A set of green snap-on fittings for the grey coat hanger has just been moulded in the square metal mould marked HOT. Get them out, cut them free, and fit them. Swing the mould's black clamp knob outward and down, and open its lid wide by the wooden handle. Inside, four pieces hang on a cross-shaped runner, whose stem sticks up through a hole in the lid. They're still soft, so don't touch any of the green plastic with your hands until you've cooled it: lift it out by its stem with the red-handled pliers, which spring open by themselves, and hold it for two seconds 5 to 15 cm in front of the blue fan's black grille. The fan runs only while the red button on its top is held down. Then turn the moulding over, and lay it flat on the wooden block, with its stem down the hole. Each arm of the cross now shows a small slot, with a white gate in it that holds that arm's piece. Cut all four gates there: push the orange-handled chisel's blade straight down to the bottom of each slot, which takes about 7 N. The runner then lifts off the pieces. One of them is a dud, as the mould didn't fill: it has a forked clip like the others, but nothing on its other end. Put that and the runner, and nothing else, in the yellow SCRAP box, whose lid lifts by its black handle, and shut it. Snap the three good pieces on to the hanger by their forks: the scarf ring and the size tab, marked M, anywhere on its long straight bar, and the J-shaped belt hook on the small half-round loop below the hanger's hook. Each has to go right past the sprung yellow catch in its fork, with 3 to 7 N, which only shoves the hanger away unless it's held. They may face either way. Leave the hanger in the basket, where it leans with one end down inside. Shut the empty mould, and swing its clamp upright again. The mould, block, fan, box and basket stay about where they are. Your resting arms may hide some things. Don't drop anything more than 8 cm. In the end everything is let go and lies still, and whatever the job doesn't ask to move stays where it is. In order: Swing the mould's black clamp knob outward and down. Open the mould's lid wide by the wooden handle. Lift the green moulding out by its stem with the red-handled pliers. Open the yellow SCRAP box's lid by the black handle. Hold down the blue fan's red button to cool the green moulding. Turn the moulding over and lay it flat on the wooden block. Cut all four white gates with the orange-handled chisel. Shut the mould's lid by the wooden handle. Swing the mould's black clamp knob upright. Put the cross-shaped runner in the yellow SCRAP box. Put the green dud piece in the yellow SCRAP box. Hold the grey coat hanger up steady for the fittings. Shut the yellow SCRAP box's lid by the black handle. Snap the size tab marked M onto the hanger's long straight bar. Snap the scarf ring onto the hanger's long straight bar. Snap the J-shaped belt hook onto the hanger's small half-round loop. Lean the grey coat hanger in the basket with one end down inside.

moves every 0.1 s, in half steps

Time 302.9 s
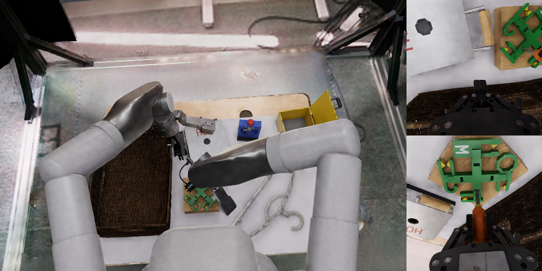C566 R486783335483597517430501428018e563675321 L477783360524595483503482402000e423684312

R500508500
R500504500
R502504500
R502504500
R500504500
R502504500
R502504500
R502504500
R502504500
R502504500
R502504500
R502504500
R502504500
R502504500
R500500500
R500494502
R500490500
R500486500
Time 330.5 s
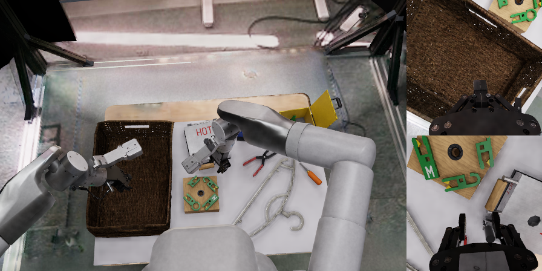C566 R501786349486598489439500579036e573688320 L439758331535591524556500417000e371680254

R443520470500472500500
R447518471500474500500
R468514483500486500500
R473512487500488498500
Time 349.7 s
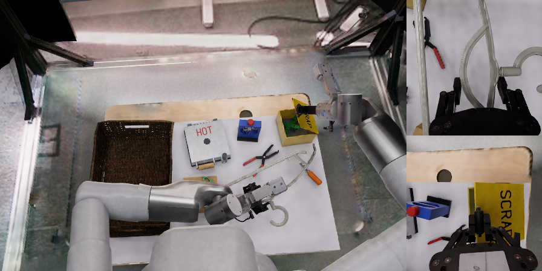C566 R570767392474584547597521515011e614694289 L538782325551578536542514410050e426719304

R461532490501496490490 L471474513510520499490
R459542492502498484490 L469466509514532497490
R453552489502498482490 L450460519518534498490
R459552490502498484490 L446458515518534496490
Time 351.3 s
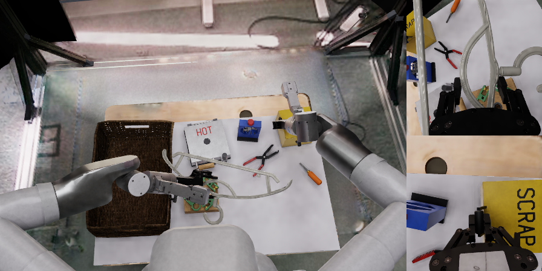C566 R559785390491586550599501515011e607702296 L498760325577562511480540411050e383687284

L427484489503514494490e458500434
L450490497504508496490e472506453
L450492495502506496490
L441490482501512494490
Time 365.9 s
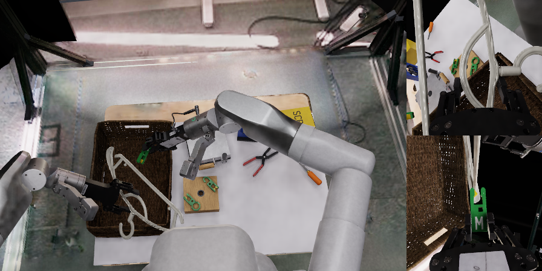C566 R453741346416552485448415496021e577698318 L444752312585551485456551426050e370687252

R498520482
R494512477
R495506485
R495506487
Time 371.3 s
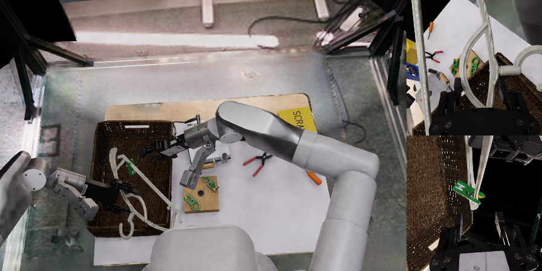C566 R455742343416552486448415498046e581699316 L444752312585551485456551426049e370687252

R528492541496508500500
R523510512490516501500
R527526493482526504500
R532540481478528504500
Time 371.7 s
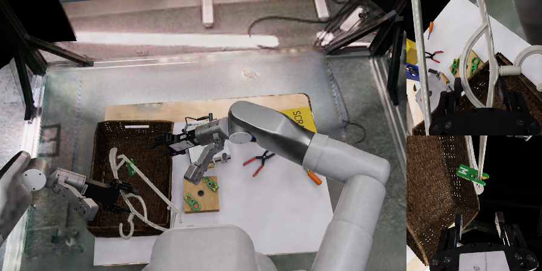C566 R460744347413549495450414513046e587700313 L444752312585551485456551426049e370687252

R529544475476528502500
R527542474476528502500
R527542472478528504500
R529542473478530504500
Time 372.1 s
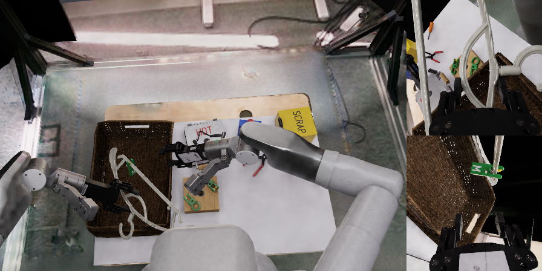C566 R466752344412547506458417537046e595705307 L444752312585551485456551426049e370687252

R529544473476530502500
R527542472476528502500
R525540472476528504500e526532464
R523540472476528504500e524532462
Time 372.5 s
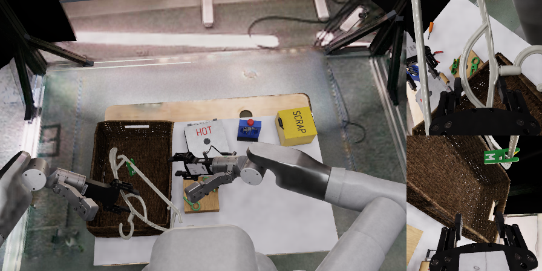C566 R471759340414548516468423555046e600709301 L444752312585551485456551426049e370687252

R523538474476530504500
R520536476478530504500
R521536474478528504500
R519536474476528504500
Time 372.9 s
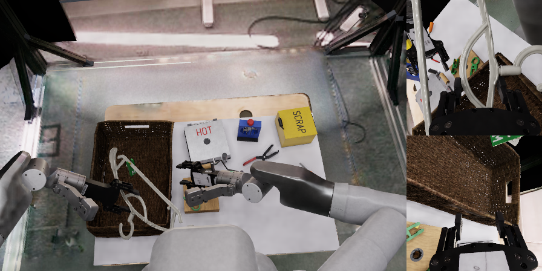C566 R476767336418550529486435574046e604714294 L444752312585551485456551426049e370687252

R518534476476528502500
R516532475476528502500
R514532477478528504500
R512532477478528504500
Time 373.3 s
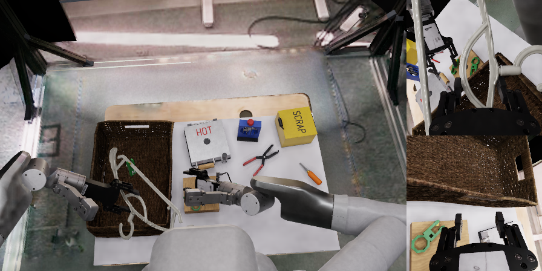C566 R480773333424554538505448585046e605719289 L444752312585551485456551426049e370687252

R512532475476530504500
R508528475476528504500
R505526474476528504500
R502524478476528504500
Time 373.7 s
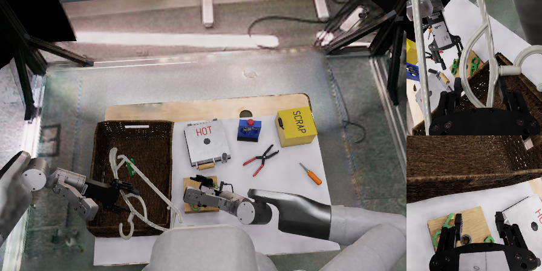C566 R483779330433560544526463589046e604725285 L444752312585551485456551426049e370687252

R500524476476528504500
R500522478478528504500
R498522476476528504500
R500522478476528504500e476550461
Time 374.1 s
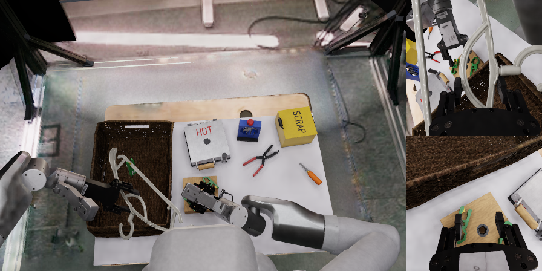C566 R484784327442566547545478587046e600732280 L444752312585551485456551426049e370687252

R498520480477528506500e474550457
R496512483485516505500
R497512486486514503500
R501514488484518502500
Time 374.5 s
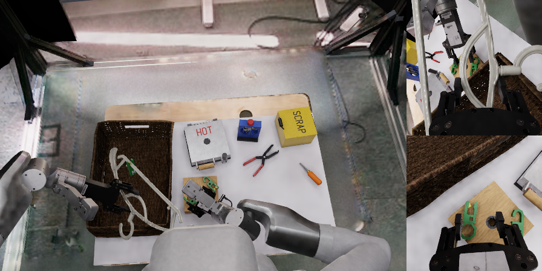C566 R485787324447571547558489581046e597739274 L444752312585551485456551426049e370687252

R497514486486518503500
R499510492492510501500
R499510490492510501500
R503512492488514501500
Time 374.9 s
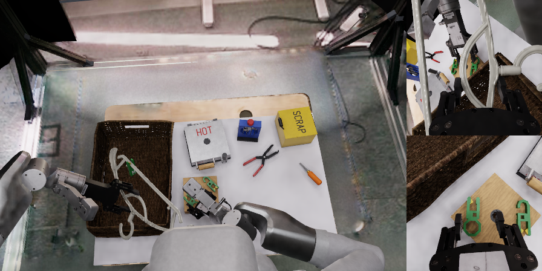C566 R485789323451574547565495576046e594743271 L444752312585551485456551426048e370687252

R499514488486514503500
R499512492488514503500
R499508492494508501500
R498504496
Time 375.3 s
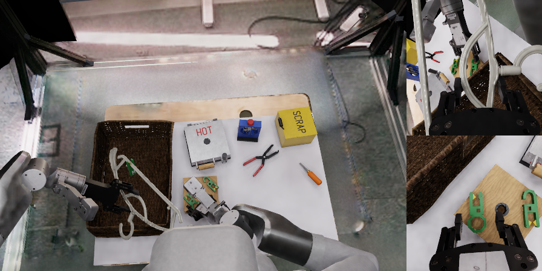C566 R485791321454576546571500571046e591745268 L444752312585551485456551426048e370687252

R498502498
hold
hold
R498512498
R496522496
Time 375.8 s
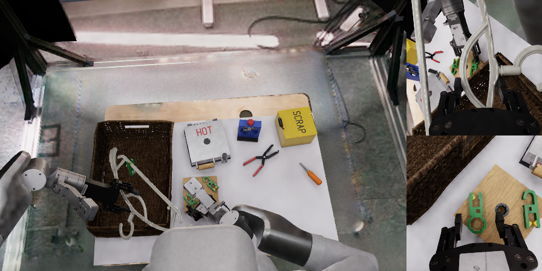C566 R485792322454576546571500571046e591746268 L444752312585551485456551426048e370687252

R497524494
R498520496
R498516498
R498514498
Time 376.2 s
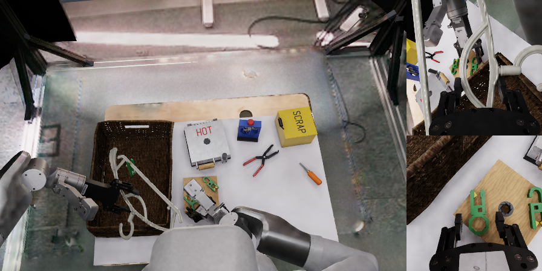C566 R485796321454576546571500571046e591746267 L444752312585551485456551426048e370687252

R498514498
R498514498
R500512498
R500508498
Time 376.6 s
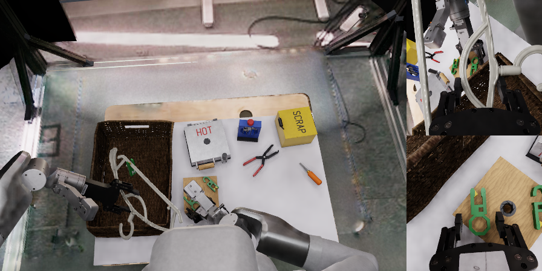C566 R485798321454576546571500571046e591746267 L444752312585551485456551426048e370687252

hold
hold
hold
R500502500500498500460
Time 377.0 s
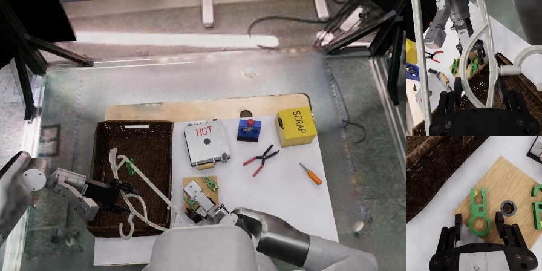C566 R485798321454576546571500571046e591746267 L444752312585551485456551426048e370687252

R500500500500498500460
R502500502500500498467
R502500502500500498473
R500498502500500500473
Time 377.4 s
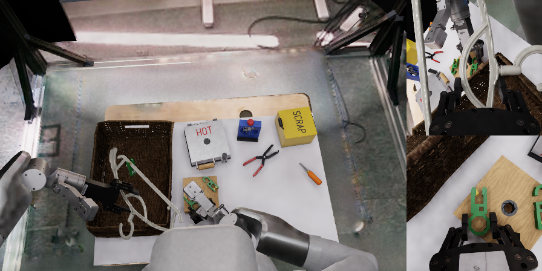C566 R485799321454576545570500571029e591746267 L444752312585551485456551426048e370687252

R500500502500500500473
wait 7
R500474500
R500448502502496500490
R493438509514484501490
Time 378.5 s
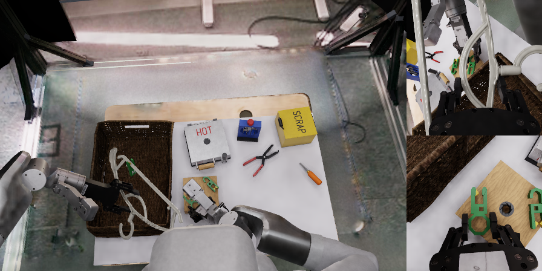C566 R485794321453577544569500572029e591745268 L444752312585551485456551426048e370687252

R496448518522474500490
R498464518524470496490
R498468520524470496490
R498472518524470496490
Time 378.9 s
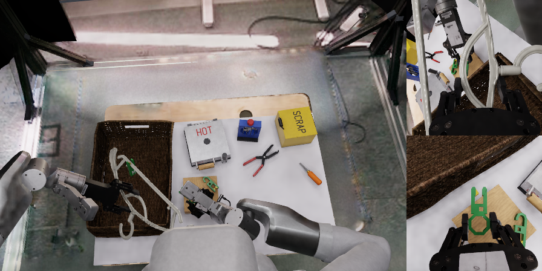C566 R483785324444569546551485585029e597737276 L444752312585551485456551426048e370687252

R500472520524470496490
R498472516522470496490
R498470518524470496490
R498470518524470498490
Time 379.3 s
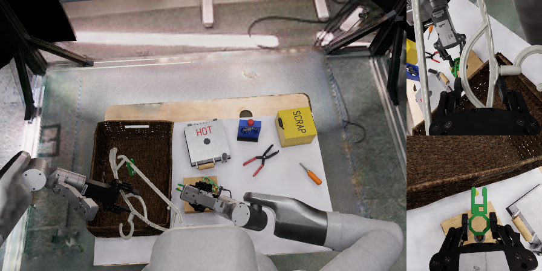C566 R482780327436563543533472590029e602729282 L444752312585551485456551426048e370687252

R500474518524472496490
R502476520524472496490
R498474520522470496490
R500474522522472496490
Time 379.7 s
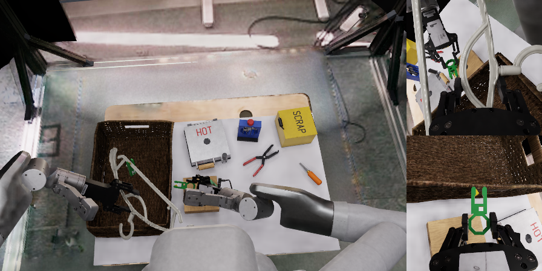C566 R481774330427557537510455589029e605721287 L444752312585551485456551426048e370687252

R496470522524472496490
R496472520524470496490
R494470522524470496490
R496472524522472496490
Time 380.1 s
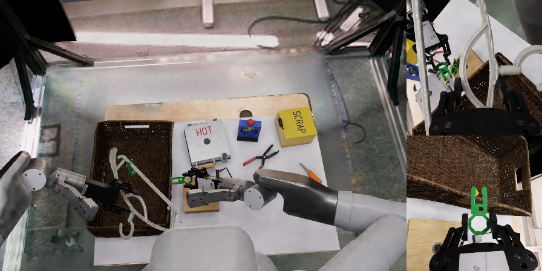C566 R479768334420552529490440580029e606715291 L444752312585551485456551426048e370687252

R494470522522472498490
R492468523524472498490
R488468521522470496490
R484466521522470496490
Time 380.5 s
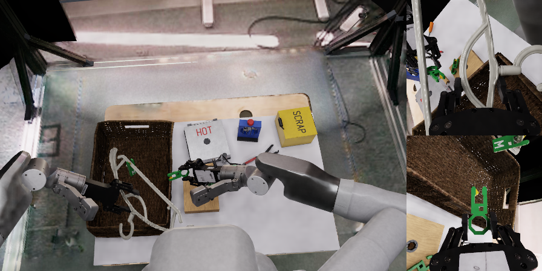C566 R477762337416550519473429565029e605711295 L444752312585551485456551426048e370687252

R484462523524470498490e484492521
R482462522524470498490e482494522
R480460524522472498490
R478458524522470498490
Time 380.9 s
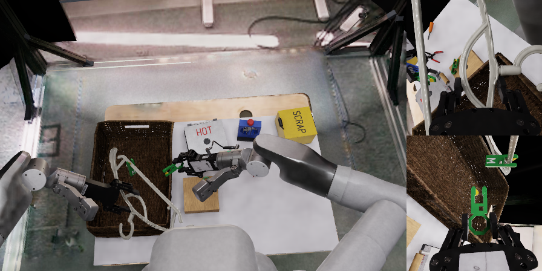C566 R473755341413549508459421545029e601709300 L444752312585551485456551426048e370687252

R476458524522470496490
R475458526522472496490
R474454524524470498490
R474456524524470498490
